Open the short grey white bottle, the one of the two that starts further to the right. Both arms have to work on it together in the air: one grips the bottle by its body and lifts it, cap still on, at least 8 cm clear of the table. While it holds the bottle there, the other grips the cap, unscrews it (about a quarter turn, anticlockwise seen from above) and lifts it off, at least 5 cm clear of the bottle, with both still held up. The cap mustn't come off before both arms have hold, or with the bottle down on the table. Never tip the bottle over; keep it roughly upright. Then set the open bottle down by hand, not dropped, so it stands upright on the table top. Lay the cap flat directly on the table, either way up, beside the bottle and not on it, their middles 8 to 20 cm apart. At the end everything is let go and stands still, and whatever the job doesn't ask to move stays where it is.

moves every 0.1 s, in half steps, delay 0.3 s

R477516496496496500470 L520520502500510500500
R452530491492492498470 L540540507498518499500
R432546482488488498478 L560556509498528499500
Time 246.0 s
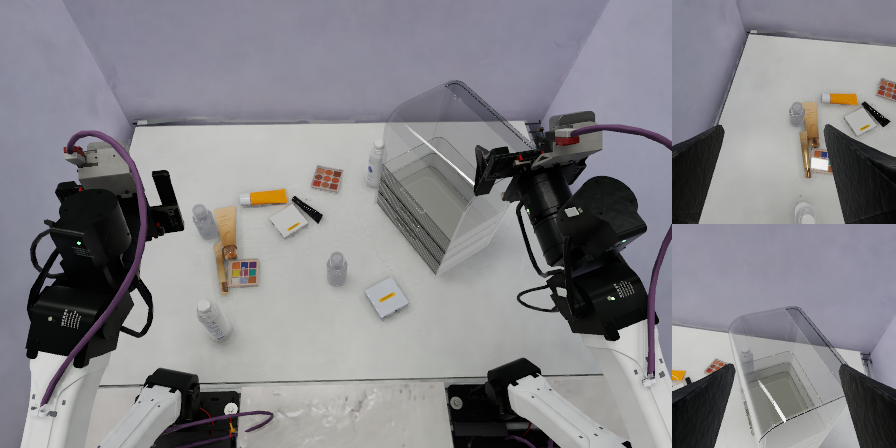C558 R567625364483492598598492516087 L427642351477524594597506522087

R429552476484488496500 L570550510503532499500
R441552474484494496500 L570534510511532497500
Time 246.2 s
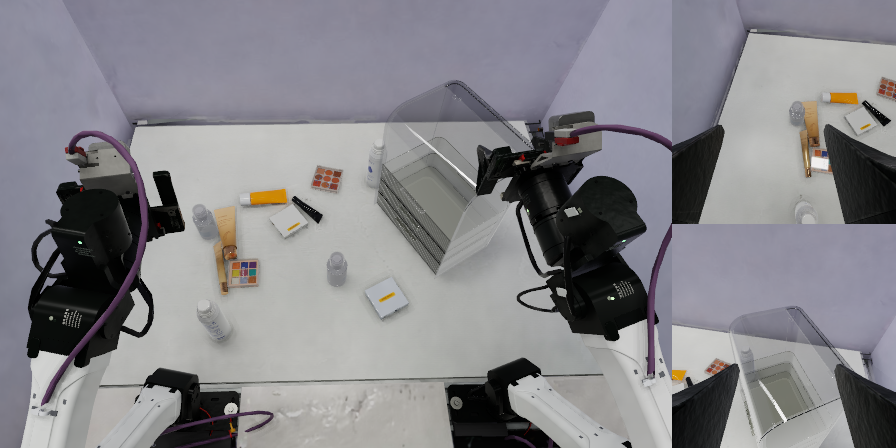C558 R564626364480493598598492519058 L429647352479527594598508520087

R451552470483498497500 L571526513514532496500
R454554464483498497500 L572524515512532495500
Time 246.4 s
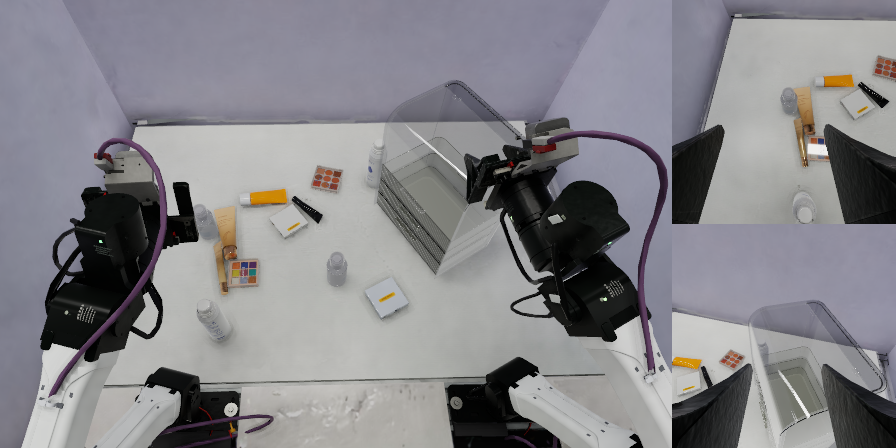C558 R556630361472497596596492527057 L435654353488532594599509510087

R454556460482498499500 L572524518512532495500
R476538473488502500500 L551508515512524495500
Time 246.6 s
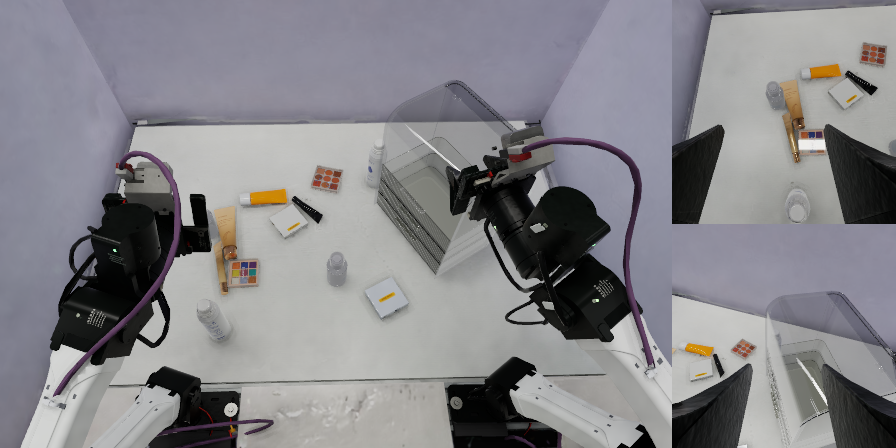C558 R549635358467503594594490533057 L441660353498532595600508500087

R477540471488502500500 L554510514512526495500
R475542467486500501500 L557508514514530496500
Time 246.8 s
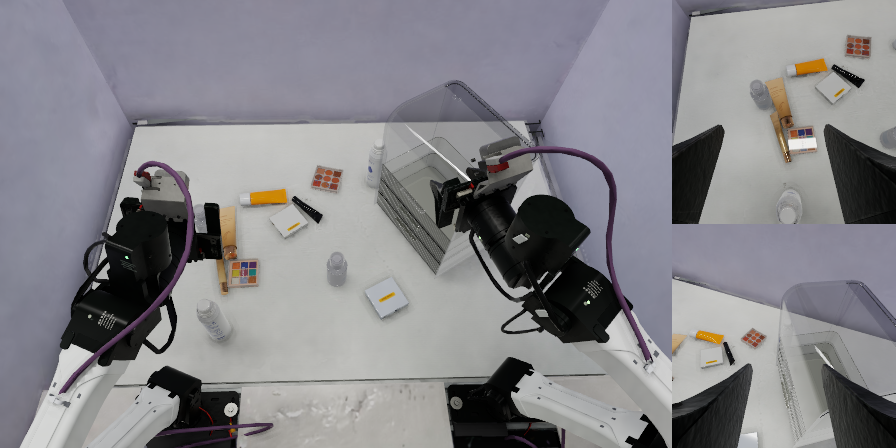C558 R545638356464506593593490536057 L445664354504533594600507494087

R468542459484498500500 L564514513514534496500
R461548451482492499500 L571522513511540497500
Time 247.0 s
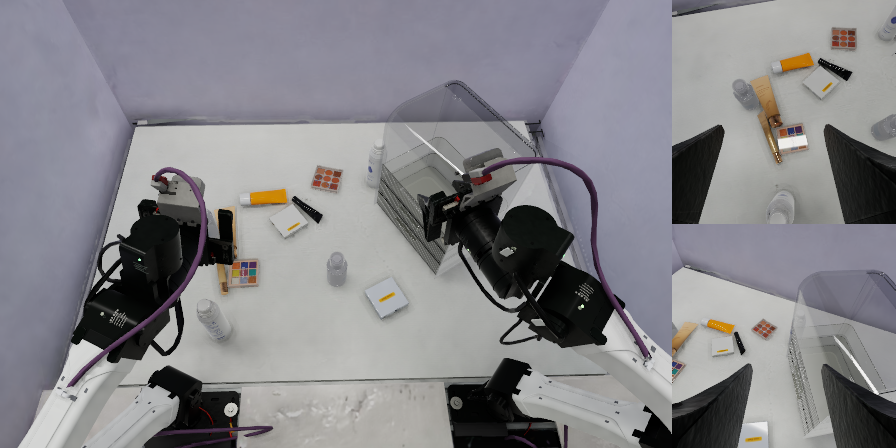C558 R542641353463509592592490538057 L449667354509533594599507488087

R464552450480494498500 L575520513511544497500
R474544460482496499500 L565508511512538495500
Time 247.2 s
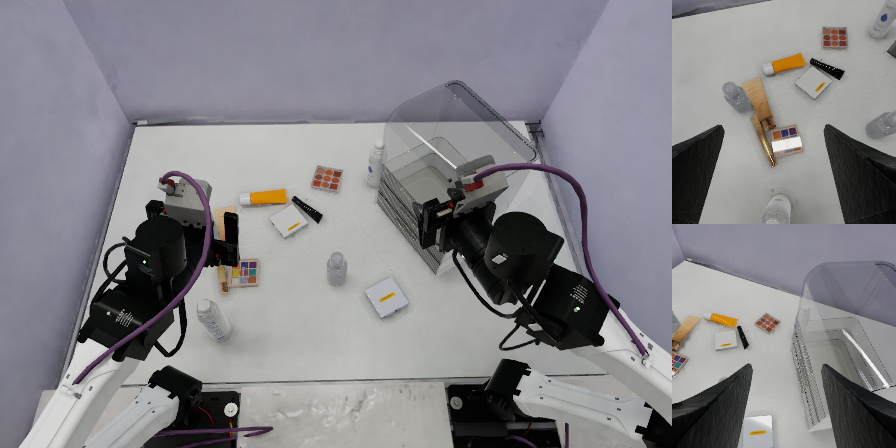C558 R538644349459513590590491542057 L453671355515533593598506481087

R474548457480494498500 L568514513511544497500
R472550456479492497500 L573520514511548497500
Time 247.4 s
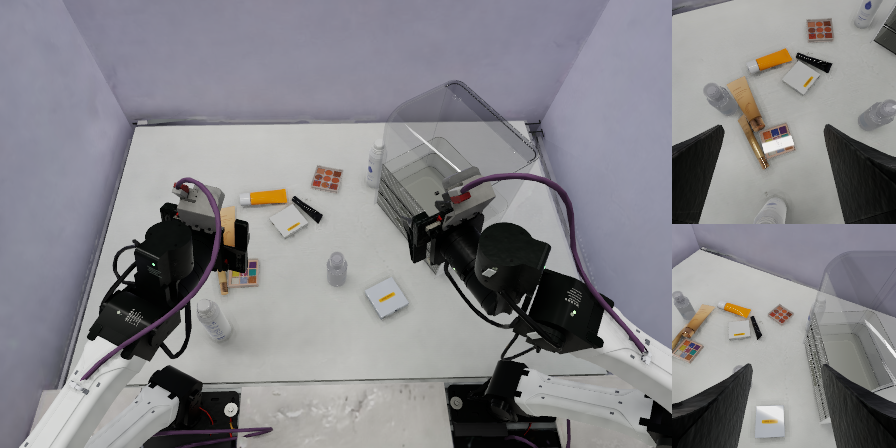C558 R533648344454518587588493548057 L458675356526534590596505471087

R467552449479490497500 L577526514509556496500
R466554446480490495500 L575528513509558496500
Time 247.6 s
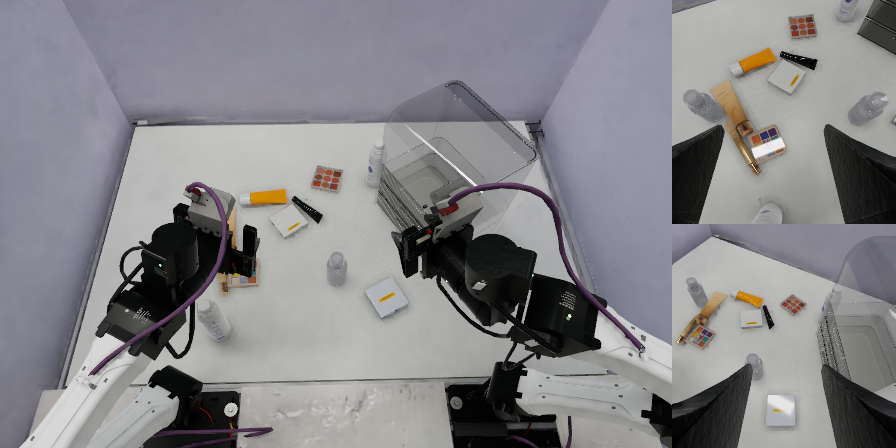C558 R531651341451522585586494551057 L463678356535534587592504462087

R470552451484498496500 L569522512510560494500
R476550454489504499500 L568514509513562494500
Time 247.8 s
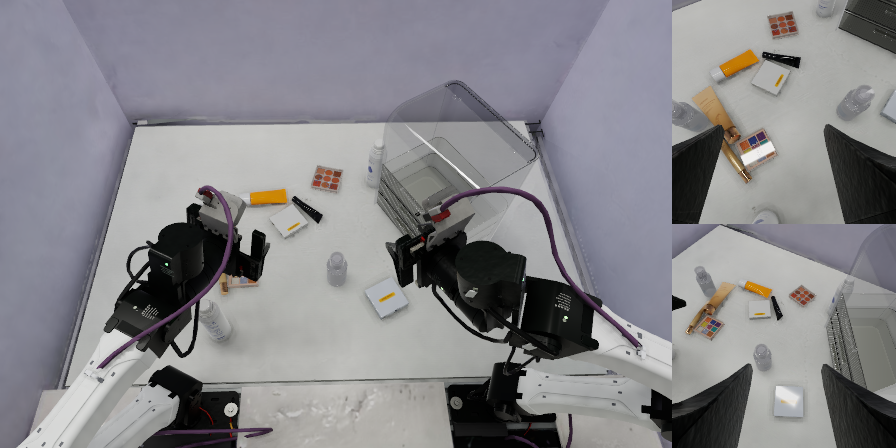C558 R528654338448526582584496555057 L467682356543535583588503453087

R481546461496508500500 L565512507516562493500
R485542466499512502500 L562512505516564493500
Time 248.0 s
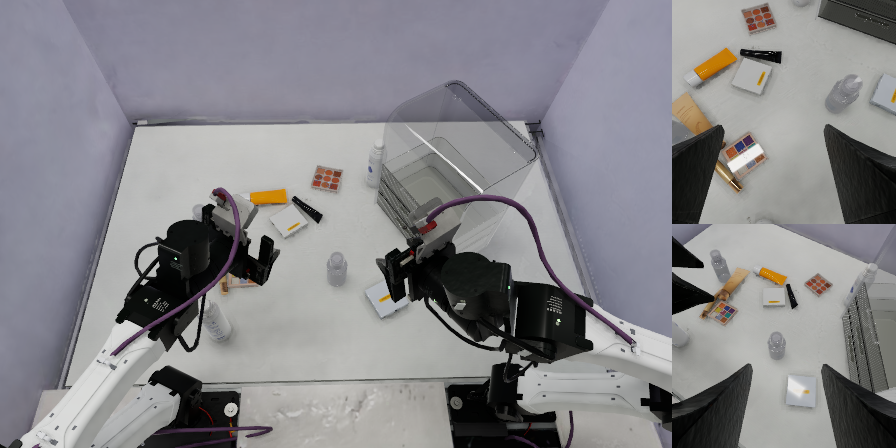C558 R524658333445530578581497559057 L471687357553537577582501443087

R489532475501514503500 L555512501516564493500
R487526479502514505500 L551510499516564493500
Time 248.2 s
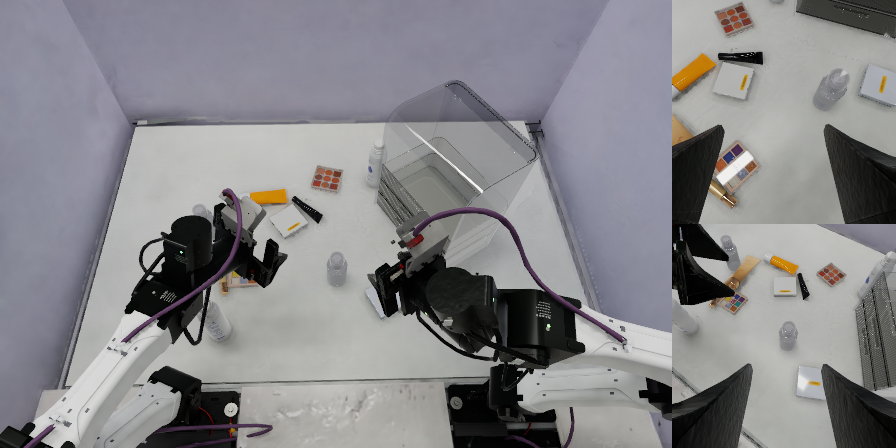C558 R521662328443533575579497561057 L475690358563537569574499433087

R489524482502514505500 L545508498515564494500
R488522484503514506500 L543506497514566492500
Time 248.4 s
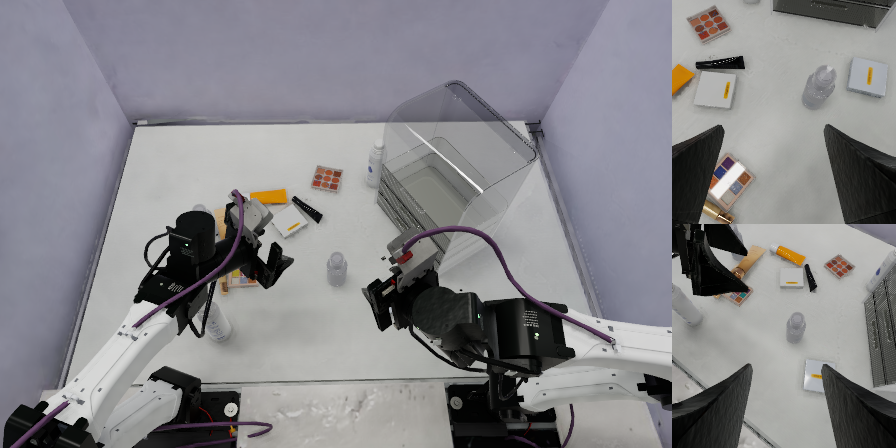C558 R520666325444534575579497561057 L479694358572537559564497424087

R487518486503512506500 L538500498514564492500
R488516489505512507500 L535488504518564489500
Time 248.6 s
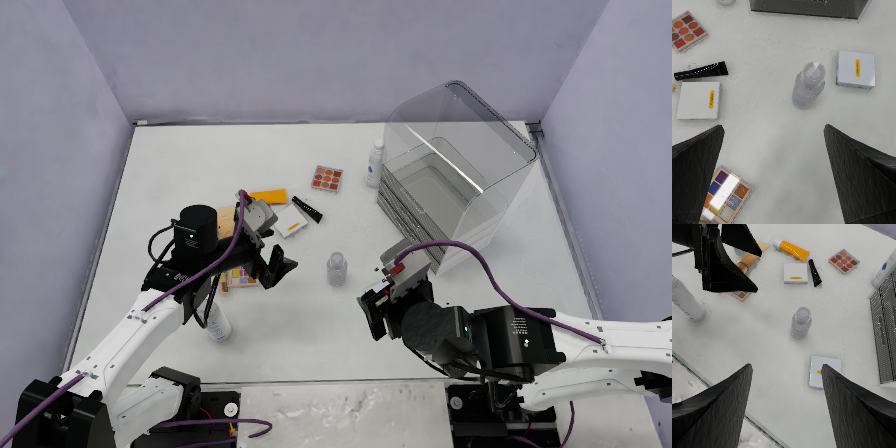C558 R518669322444535575580496560057 L483699358581537546551495414087

R489516491504512509500 L530478503519560490500
R488514493504512509500 L526484499517556491500
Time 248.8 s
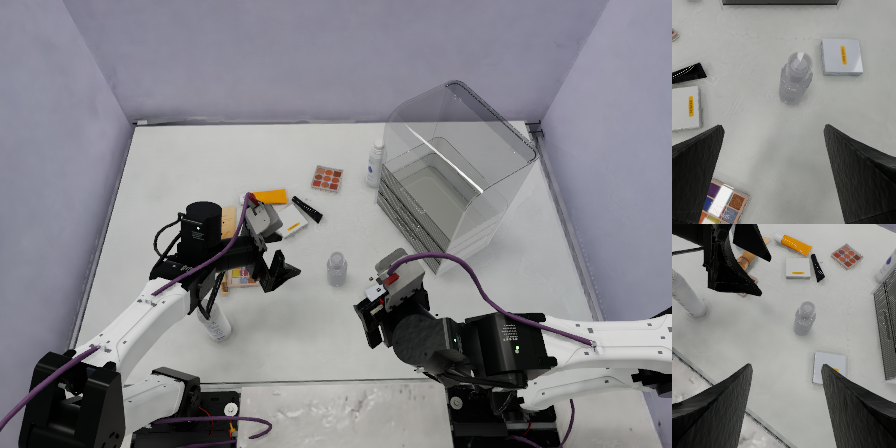C558 R517671321445535576580496560057 L484703357585538536542492410087

R486512497504512509500 L520494493514546492500
R487510499504510509500 L517500491509536492500
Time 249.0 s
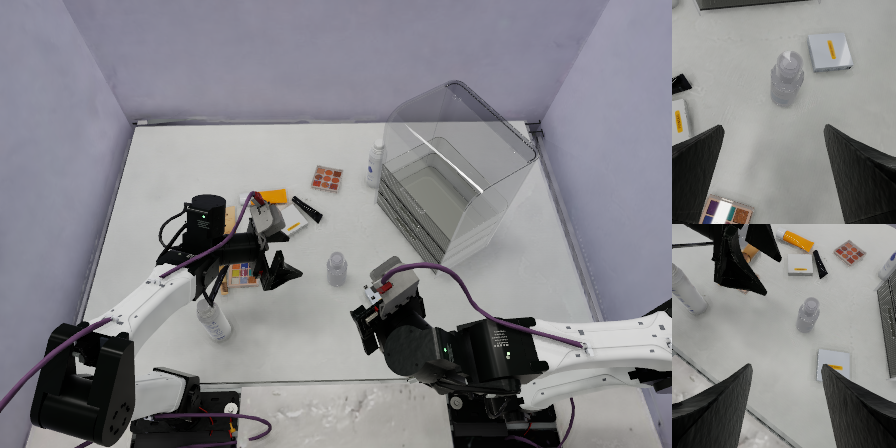C558 R516674319445535576580495560057 L487703359590535526530494405087

R492504502504510509500 L509496492508526493500
R495502504504508509500 L509490496508518493500
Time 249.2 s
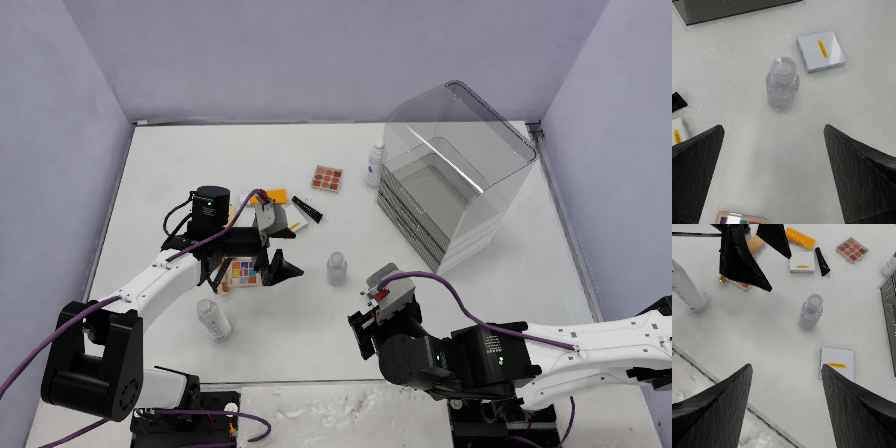C558 R514676318446535576580495559057 L489704358593534515517496402087

R494498506504508509500 L509486500508512493500
R494502506504508509500 L508486502507510492500
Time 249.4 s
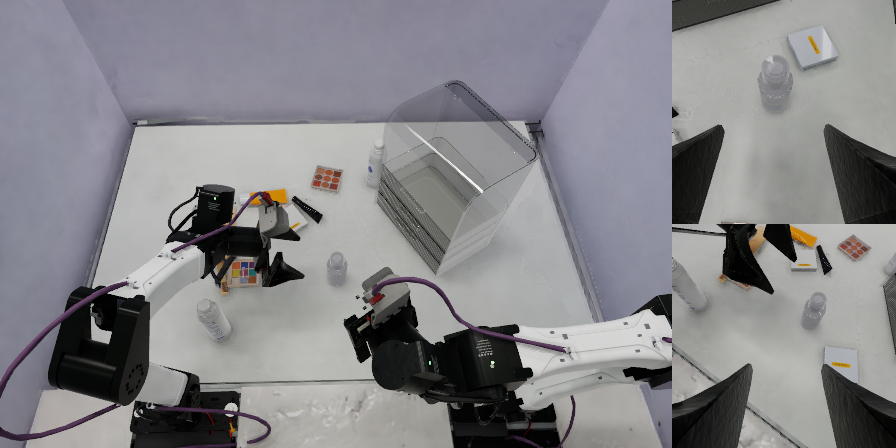C558 R514678318446535576581495559057 L489706357594534510512496401087

R493504508505508507500 L508492502506508494500
R494504510505508507500 L510496503506508494500
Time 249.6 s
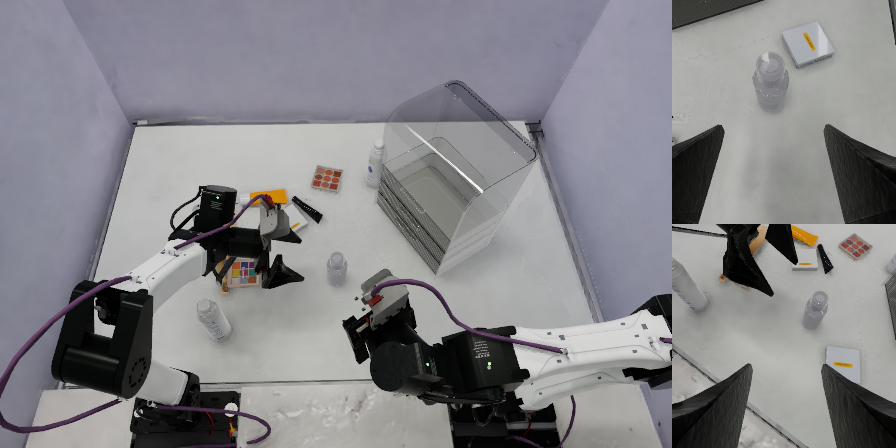C558 R513678318446535576581496559057 L489707357594534509511497401087

R496502511505508507500 L510494503506508494500
R499496511503508506500 L508492502506508494500
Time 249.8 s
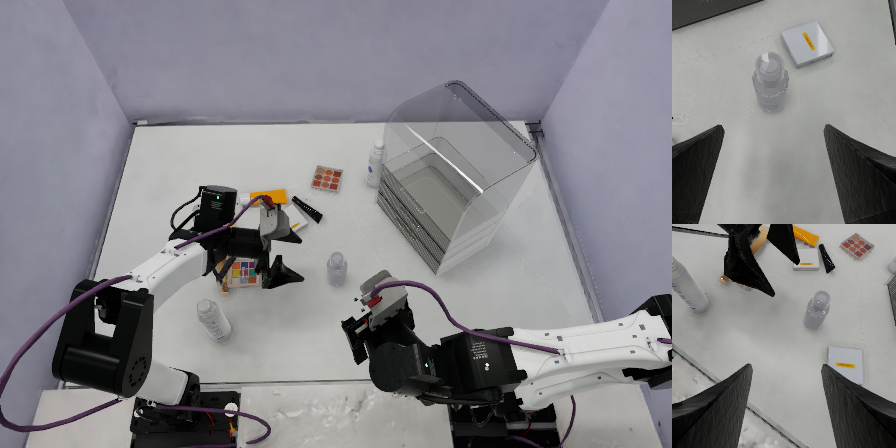C558 R513679318446535576581496559057 L489707357594534509511496401087

R500492509504508505500 L507490499506506494500
R501490507504508505500 L507488499506506494500
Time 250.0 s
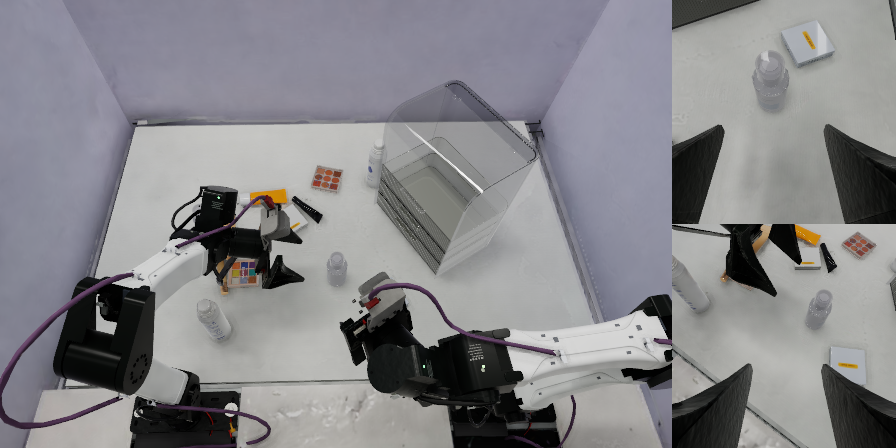C558 R512680318445534576581497559057 L489708358594534509511497401087

R502490508504508505500 L507486499506506494500
R503488511504508505500 L506488497504506493500
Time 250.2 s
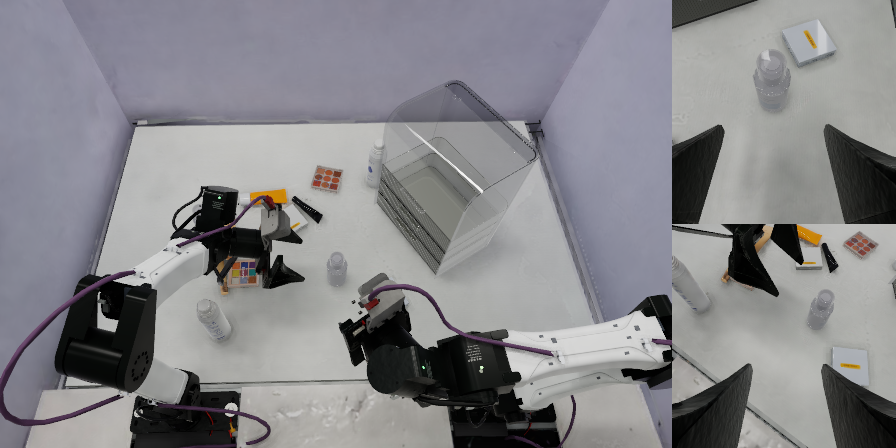C558 R512681318445534576581497559057 L490708358594534509510497401087

R503486511504508505500 L505490496503506495500
R502488508504508505500 L504492498503506495500
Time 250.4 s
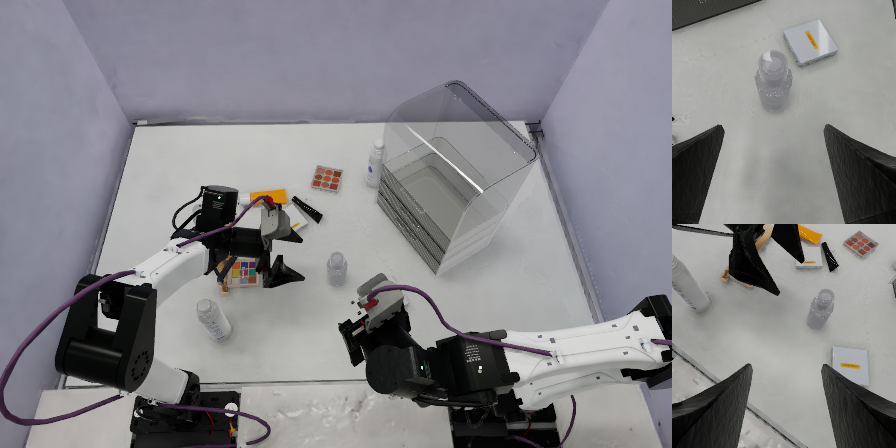C558 R512681318446535576581497559057 L490708358594533509510498401087

R502490505504506505500 L504494498
R500492504 L503496499
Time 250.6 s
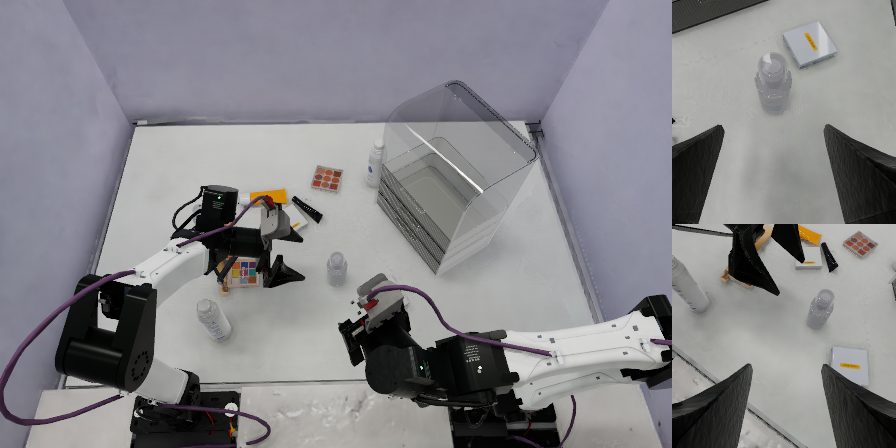C558 R512680318446534577581497558057 L490707358595532508509498400087

R501494503 L502498501
hold
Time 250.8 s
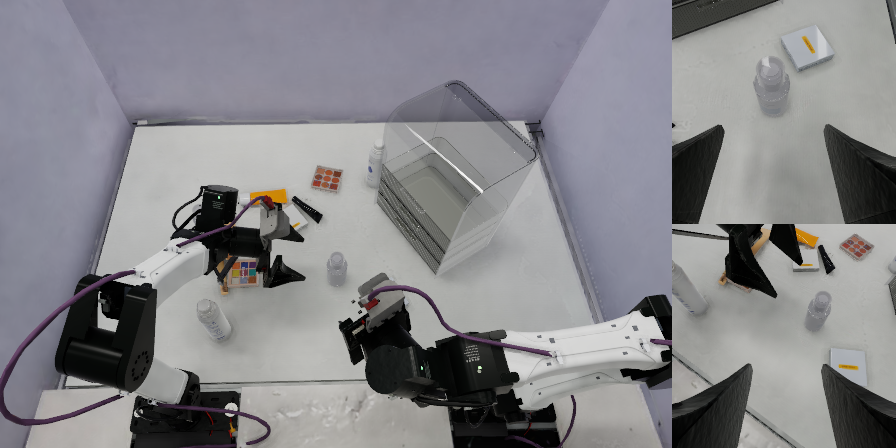C558 R512680319447533578582497557057 L490707358595531507508499400087

hold
hold
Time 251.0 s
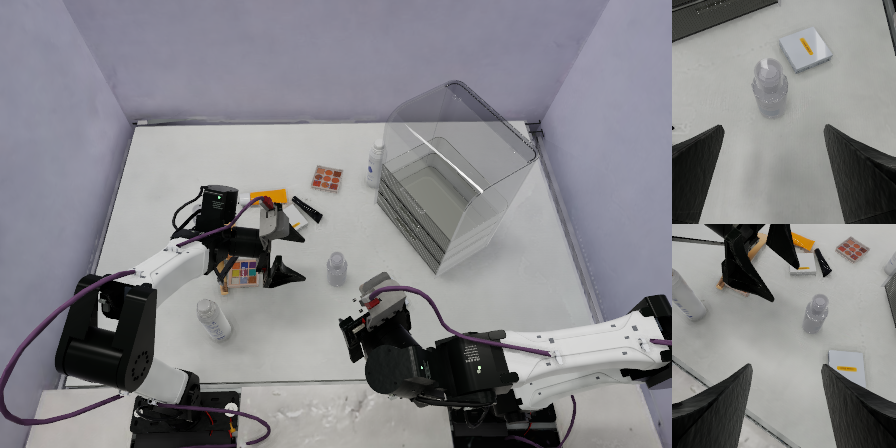C558 R512679319448531579583497556057 L490706357595530506507499400087

hold
hold
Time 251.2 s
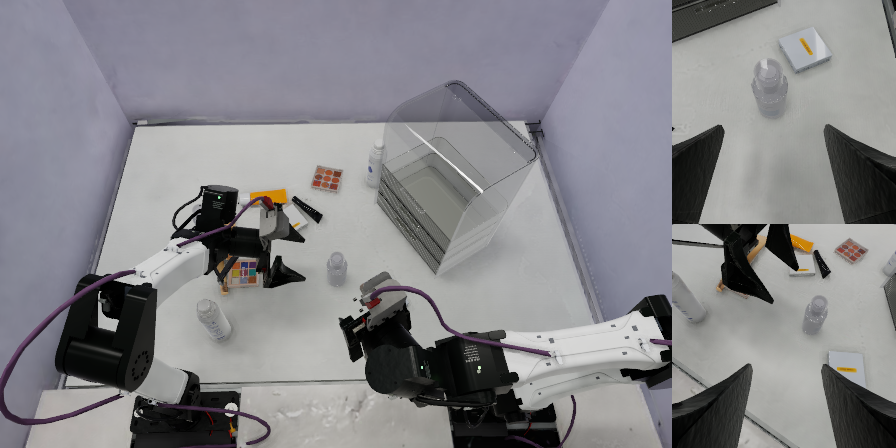C558 R512679319448531580583497555057 L490707357595530506507499400087

L510514506500506500500
L523532508500512500500
L537550512499520497500
L547560511502524497500
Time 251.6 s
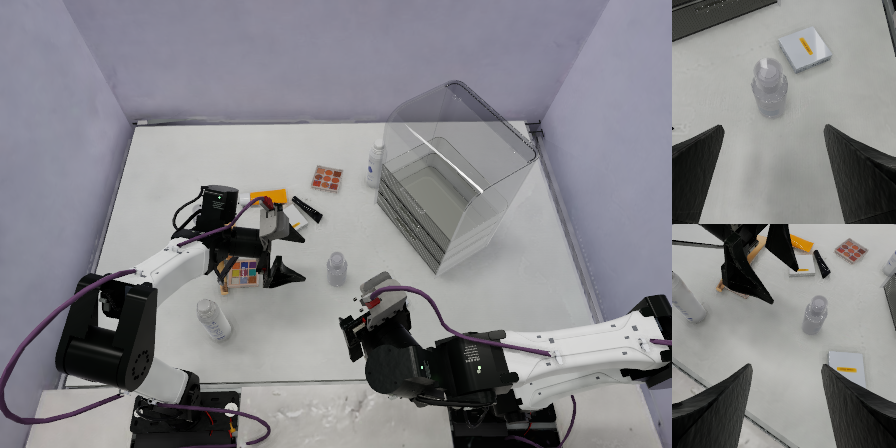C558 R512679319448531580583497555057 L491708358595530505506498400087

L551554511507526492500
L552544513509526492500
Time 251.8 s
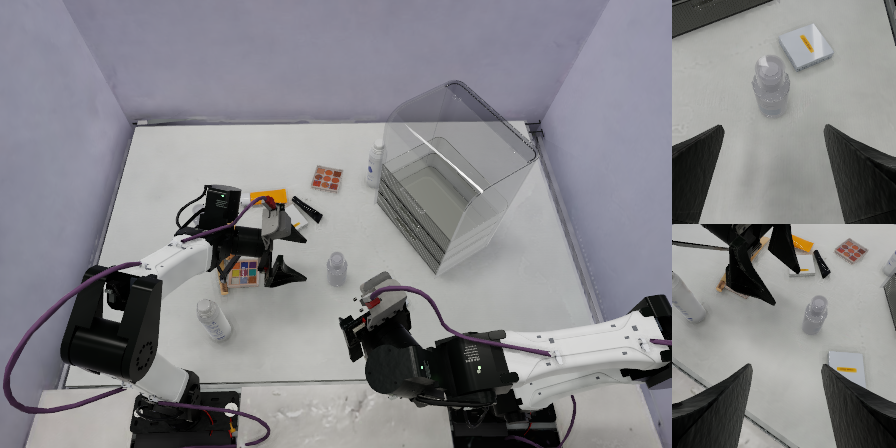C558 R512679319448531580583497555057 L492712359595531502503496400087

L548534513509520492500
L546528512509516492500
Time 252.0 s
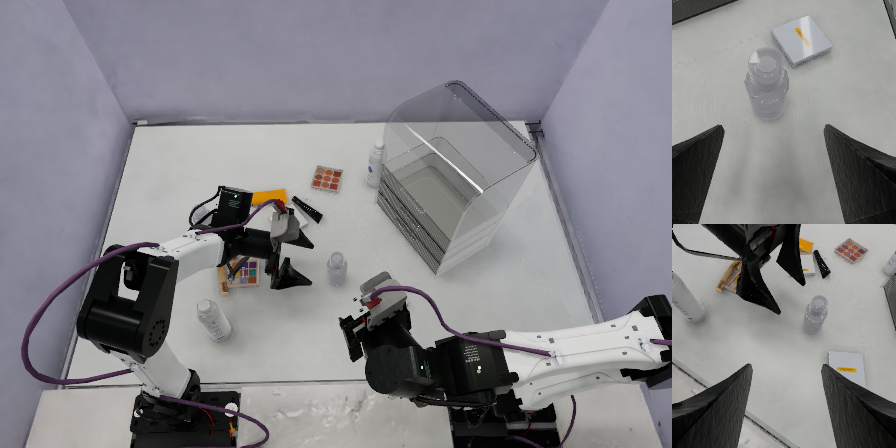C558 R512679319448531580583497555057 L496718359595531495497494400087

L543524506508510493500
L541522505507506495500
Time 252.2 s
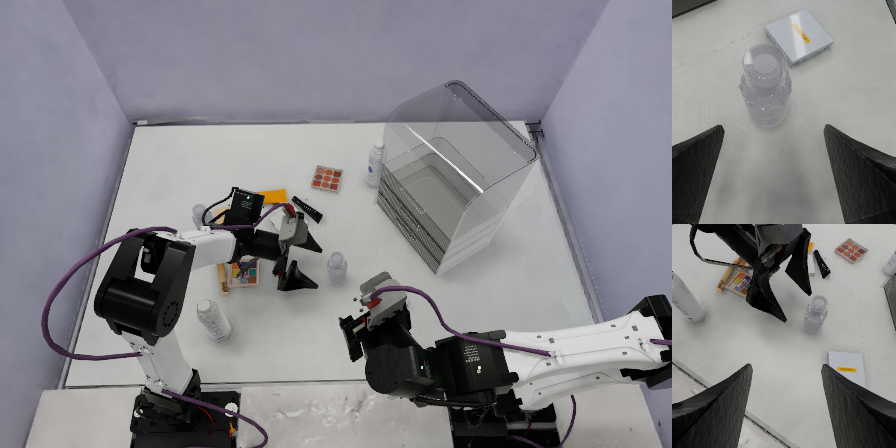C558 R512679319448531580583497555057 L501723360595530489490495401087

L538516506505502496500
L533512507
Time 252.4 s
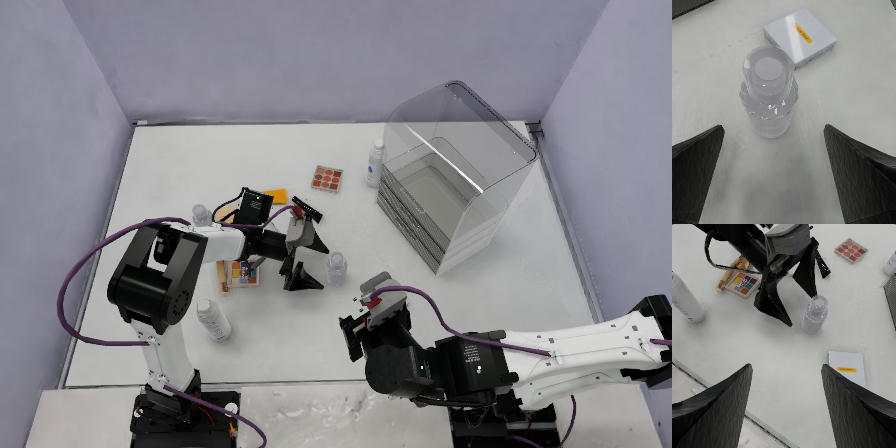C558 R512679319448531580583497555057 L504726360595529487487497401087

L524510507
L516510504
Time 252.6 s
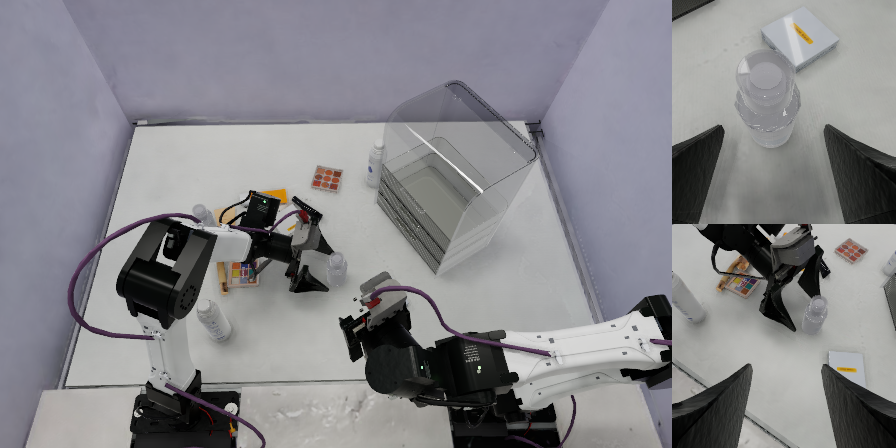C558 R512679319448531580583497555057 L506727360595528485485498401087

L510510503499494502500
L506510501498494503500
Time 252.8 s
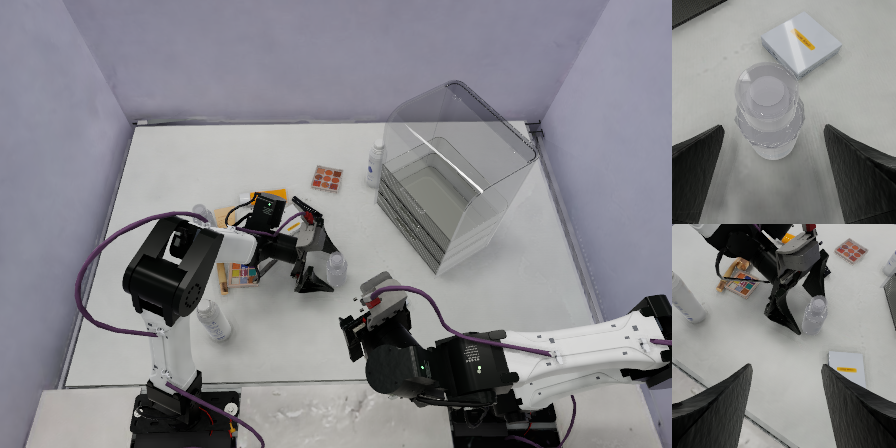C558 R512679319448531580583498555057 L509727360595526485484500401087

L502512501497494505460
L498516499494494506460
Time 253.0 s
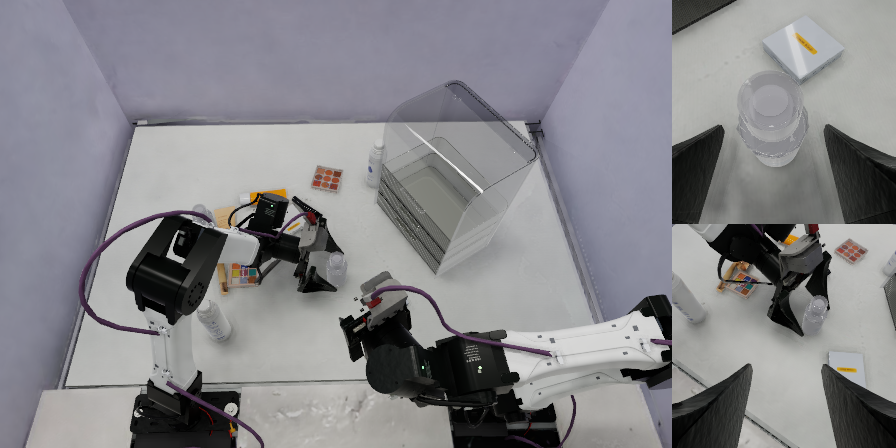C558 R512679319448531580583498555057 L510727360595526485484500401087

L497518498494494506460
L496516500494494506460
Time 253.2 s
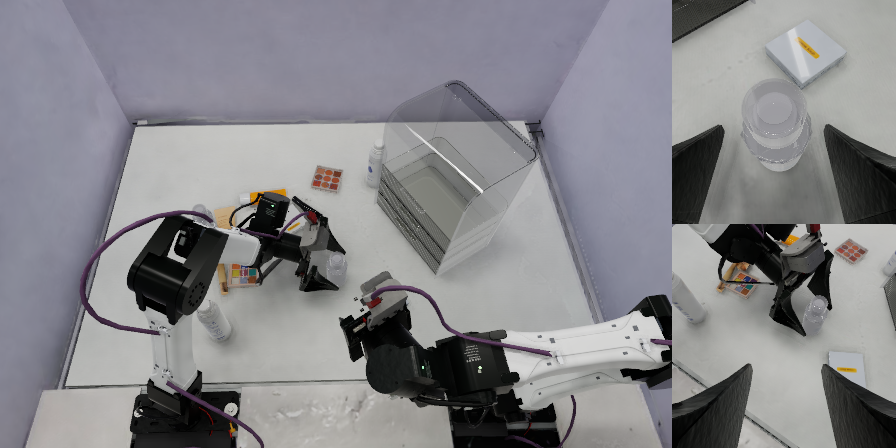C558 R512679319448531580583498555057 L510726361596525485484501401063

L496516500496494507460
L495516497496494507460
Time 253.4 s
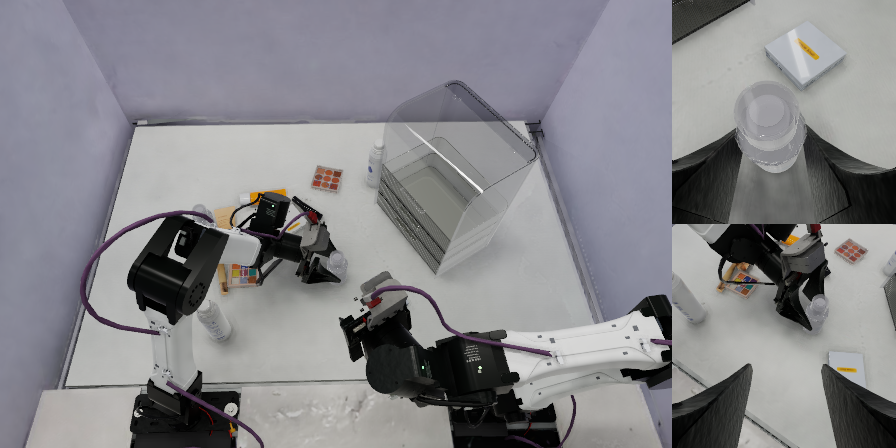C558 R512679319448531580583498555057 L510727361596525485484501401045

L495514497497494505460
L494498494497494505490
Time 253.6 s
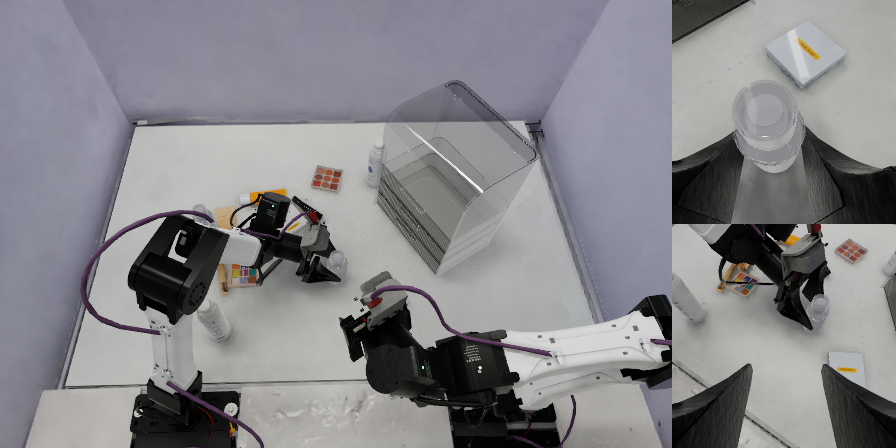C558 R512679319448531580583498555057 L510727361596525485485501401045

L494480490497496505490
L493456471495498504490
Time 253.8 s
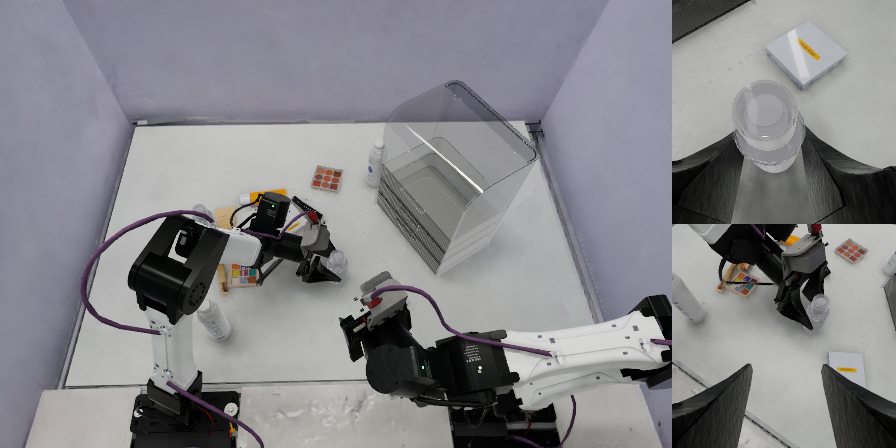C558 R512679319448531579583498555057 L511727361596525486485501401045

L493434455495500504490
L492410424496506502490
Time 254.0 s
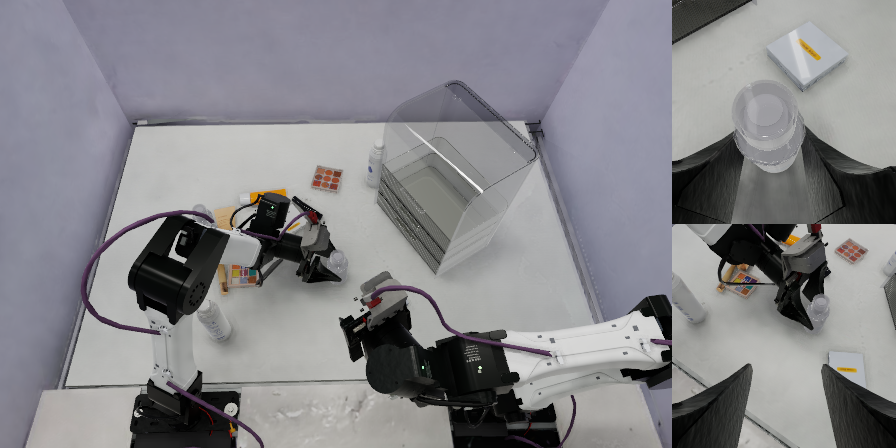C558 R512679319448531579583498556057 L511727361596525486486501401045

L499390408502512497490
L501392402503514495490
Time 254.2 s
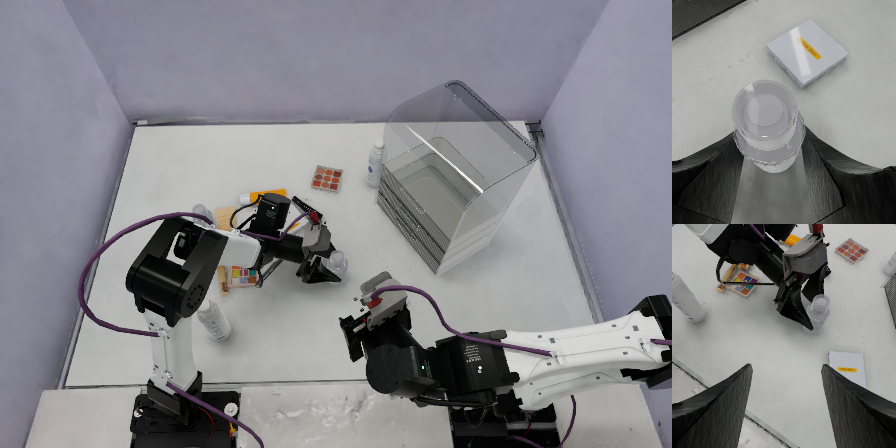C558 R512679319448531579583498556057 L509726359595528488488498401045

L499408405501514494490
L497430416498510495490
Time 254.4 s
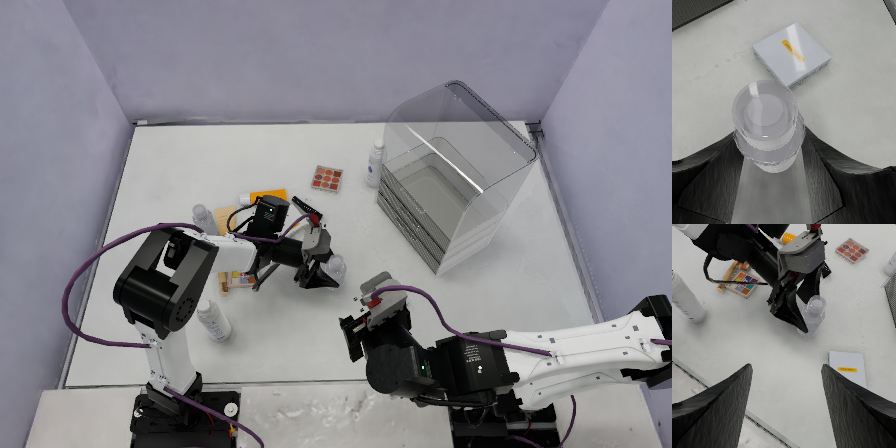C558 R512679319448531579583498556057 L509720353594530486487497401045

L494454441498508496490
L496460450498506496490
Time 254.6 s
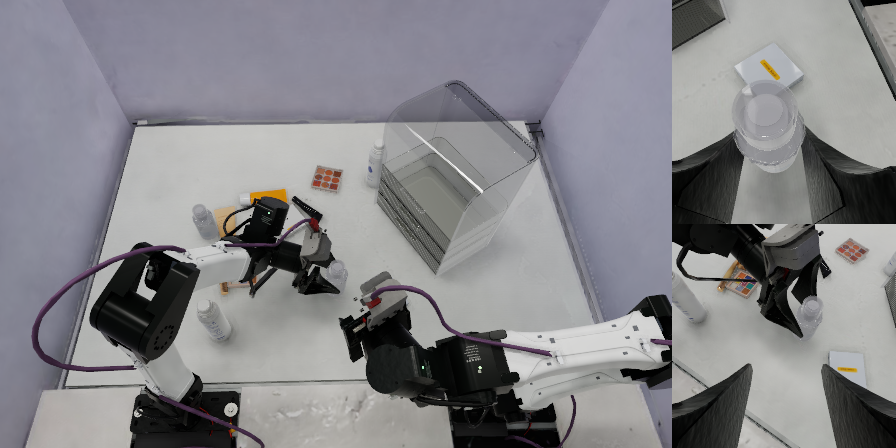C558 R512679319448531579583498556057 L510713346594529484483499401045

L499458458500506496490
L498458455503506495490
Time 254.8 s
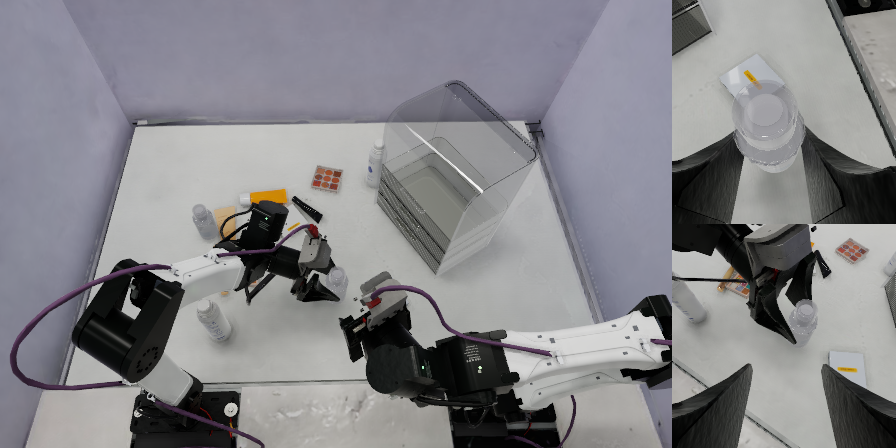C558 R512679319448531579583498556057 L509711340594529482482498402045

L500454456504508493490
L499456465505506491490
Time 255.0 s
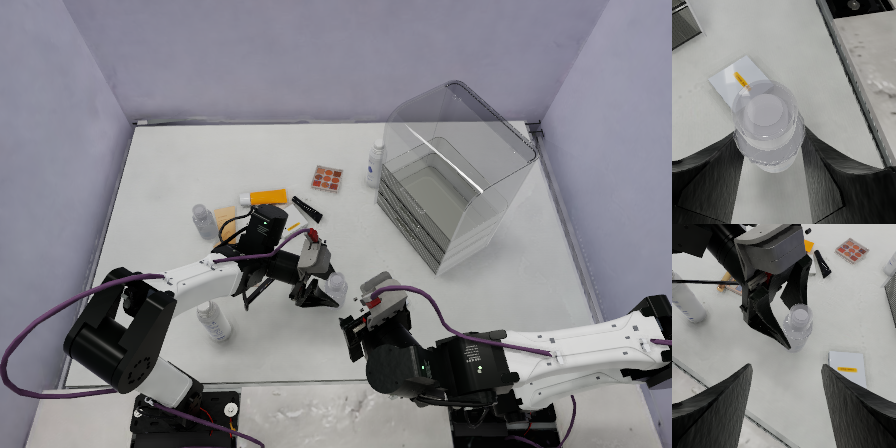C558 R512679319448531579583498556057 L509710337594530482482496402045

L500462472504506493490
L499468474502506492490
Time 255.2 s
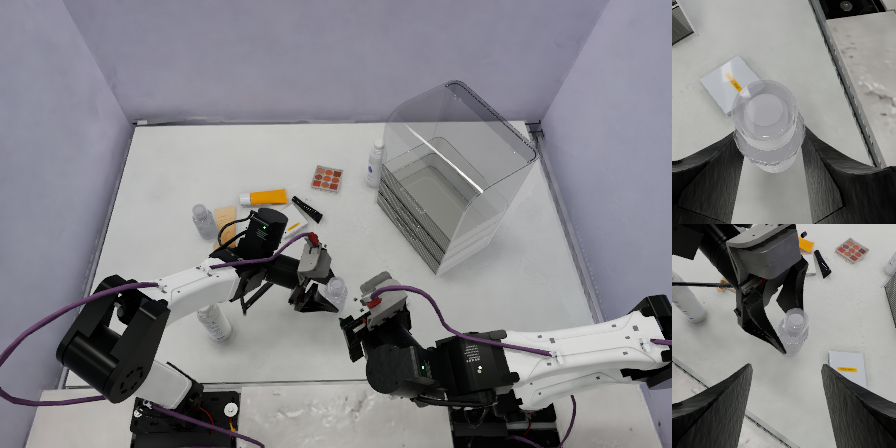C558 R512679319448531579583498556057 L509708335593530481481497402045

L500466475504506493490
L500464472504506493490
